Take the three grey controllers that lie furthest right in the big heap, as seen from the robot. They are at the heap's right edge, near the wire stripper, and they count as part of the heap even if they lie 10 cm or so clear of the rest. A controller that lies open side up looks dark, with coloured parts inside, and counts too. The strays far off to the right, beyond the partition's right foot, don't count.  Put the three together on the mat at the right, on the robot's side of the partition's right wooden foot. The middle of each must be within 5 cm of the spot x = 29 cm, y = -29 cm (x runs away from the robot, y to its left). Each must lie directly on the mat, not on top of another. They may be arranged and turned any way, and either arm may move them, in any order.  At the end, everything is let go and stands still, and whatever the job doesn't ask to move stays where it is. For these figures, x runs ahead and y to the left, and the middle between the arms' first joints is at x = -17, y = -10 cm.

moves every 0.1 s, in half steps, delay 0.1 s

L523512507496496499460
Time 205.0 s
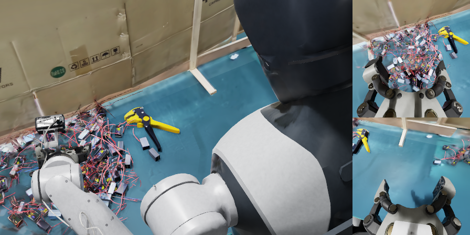C551 R587753483445560559573500568121e635739372 L423747423481560578598504520121e489742328

L548526515493494496460
L567532519493494494460
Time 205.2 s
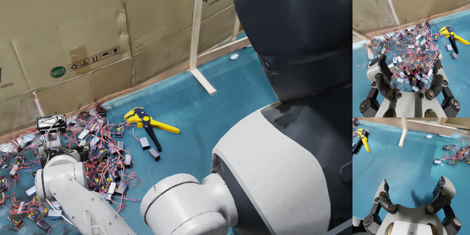C551 R587753483445560559573500568121e635739372 L427749425480562576597504523089e492742329

L565534519493492496460
L560528518493494496460e533500491
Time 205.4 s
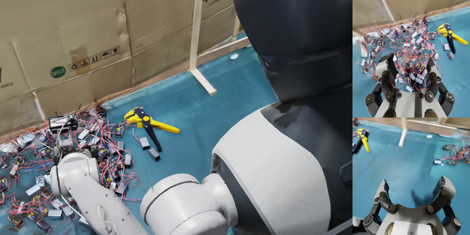C551 R587753483445560559573500568121e635739372 L433753426478564573596503527063e497742329

L562528518493496494474e527500492
L562530518493494496490
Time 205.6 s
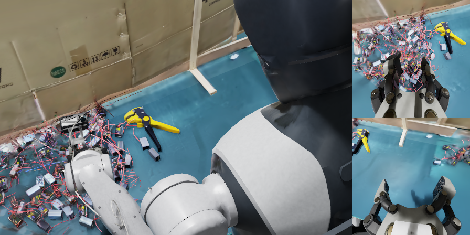C551 R587753483445560559573500568121e635739372 L438756428477567571596502529039e501742328

L563532519493494494500
L565530519493494494500
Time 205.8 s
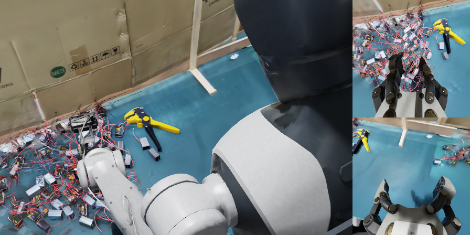C551 R587753483445560559573500568121e635739372 L444759430476569568595502531038e505742329

L565532519493492496500
L565530521493494496500
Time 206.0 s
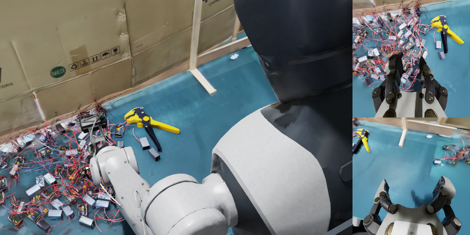C551 R587753483445560559573500568121e635739372 L450762431474571565594502535038e509742329

L565532521493496494500e517498498
L565534519493494494500e511498496
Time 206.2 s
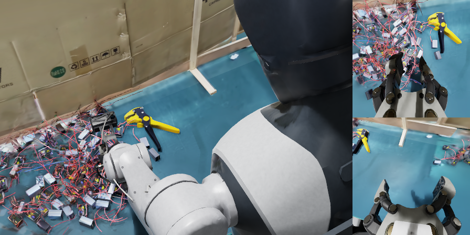C551 R587753483445560559573500568121e635739372 L457765434474573563593500537038e511742329

L564534517491494496500
L565532519491496496500
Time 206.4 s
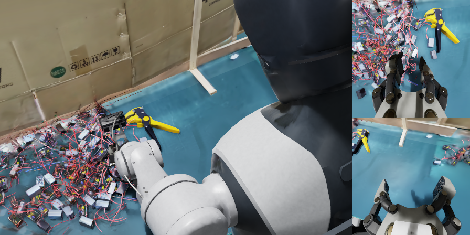C551 R587753483445560559573500568121e635739372 L463769435473576560592501540038e513741329

L565532521493496496500
L560532518493494496500e500500502
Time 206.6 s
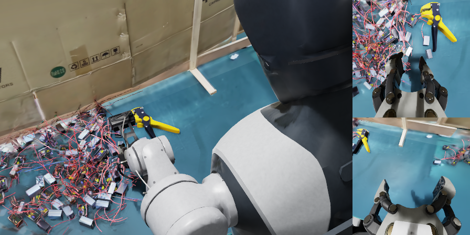C551 R587753483445560559573500568121e635739372 L469772437473578557591501542038e515741330

L541520511497496497500e482504496
L529514509496500499500
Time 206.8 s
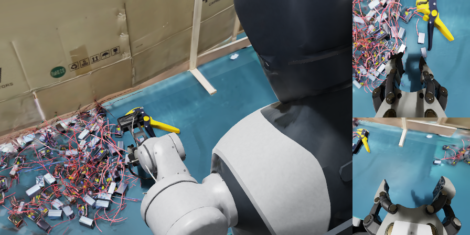C551 R587753483445560559573500568121e635739372 L474774438473579555590500544038e515741330

L529514509
L528514511497498497500
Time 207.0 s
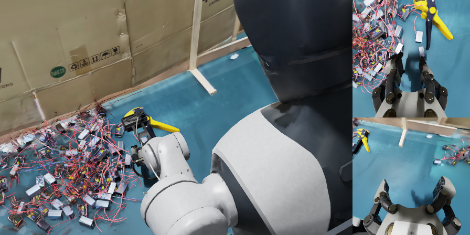C551 R587753483445560559573500568121e635739372 L476776439473580554590500544038e515741331

L523512507e487502505
L519508506498498500500e479504501
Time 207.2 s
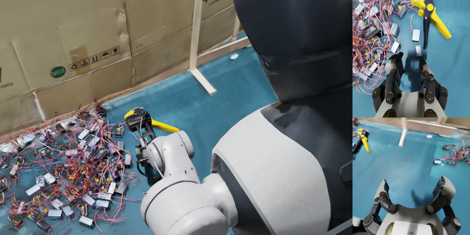C551 R587753483445560559573500568121e635739372 L479777440473580553589500546038e515741331

L515508506
L513506505498500500500
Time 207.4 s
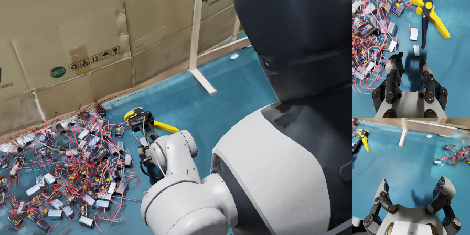C551 R587753483445560559573500568121e635739372 L480778440473581552589500545038e514741331

L511506505
L511504505498498500500
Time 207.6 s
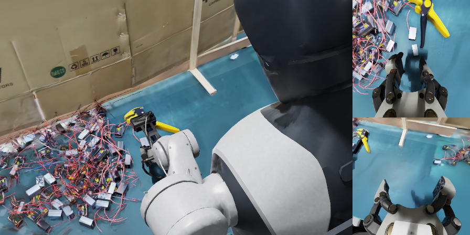C551 R587753483445560559573500568121e635739372 L481779440473581552589500546038e514741332

L511506505e485502505
L507502504e479504501
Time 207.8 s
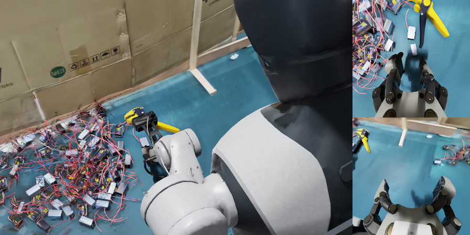C551 R587753483445560559573500568121e635739372 L483779441473582551588500547038e513741332

L502502502
hold
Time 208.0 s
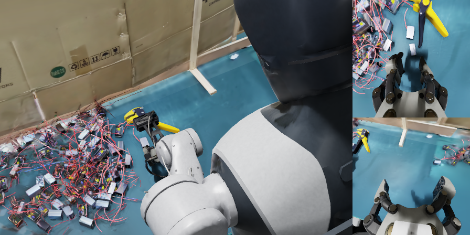C551 R587753483445560559573500568121e635739372 L483779441473582551589501546038e512742332

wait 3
L497512514
L492524527
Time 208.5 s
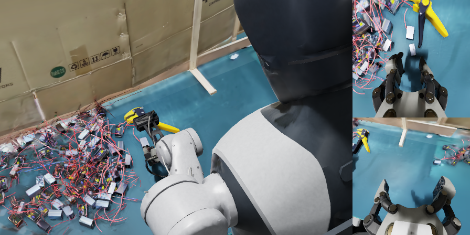C551 R587753483445560559573500568121e635739372 L483780442473582551589501546038e511742333

L492532525
L494534519
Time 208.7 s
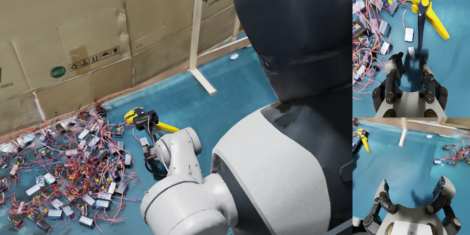C551 R587753483445560559573500568121e635739372 L482783445473581551589501546038e511742335

L496534509e480502506
L497532503e479502501
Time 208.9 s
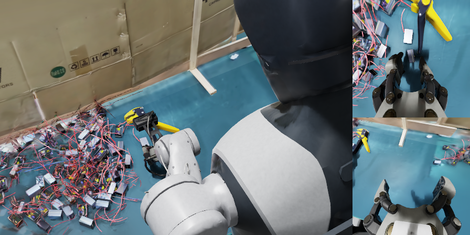C551 R587753483445560559573500568121e635739372 L482787446473582551588500547038e509742335

L498526500
L500520500
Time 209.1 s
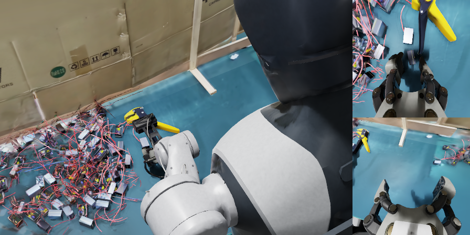C551 R587753483445560559573500568121e635739372 L481790446473582551589501546038e508742335

L500510500500500500462
L500504498500498500462
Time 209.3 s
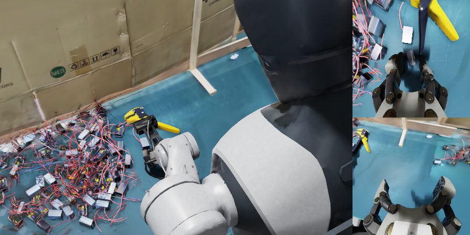C551 R587753483445560559573500568121e635739372 L482791446473582551589501546024e508742335

L498502500500498500476
L500502500500500500483
